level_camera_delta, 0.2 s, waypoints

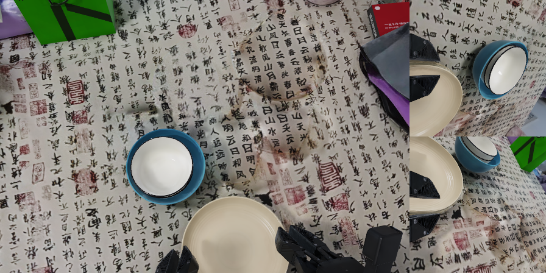R 153 812 106, -46 63 63, 87 45 19, 24. L -43 812 67, 17 63 76, 87 -45 19, 23. Camera 872, 0 94 34, 100 0 0

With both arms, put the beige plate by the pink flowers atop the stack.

R537436508500502500511 L462437492500501500512
